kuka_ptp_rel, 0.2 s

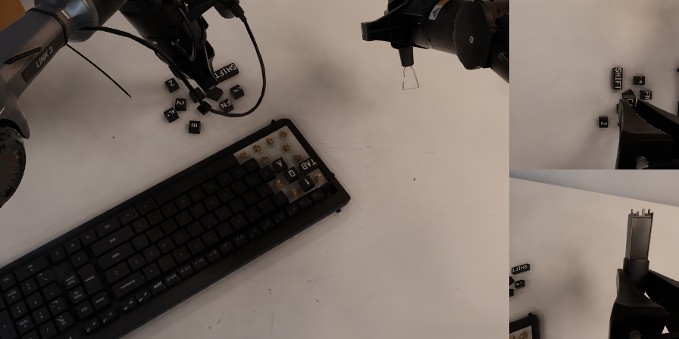R joints 17 114 -83 8 15 -6, 528 -140 109, 68 20 -70, 28 -96 0, 24. L joints -21 129 -109 -12 59 43, 481 107 50, 18 -24 -95, -82 -58 0, 14. Camera 21 -1 674, 45 4 -89, 6 -100 -2

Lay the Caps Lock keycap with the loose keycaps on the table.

R: GRIP(0.0)
L: PTP_REL {A1 1.62, A2 1.88, A3 -1.06, A4 -1.02, A5 -0.56, A6 2.40}
L: GRIP(11.3)
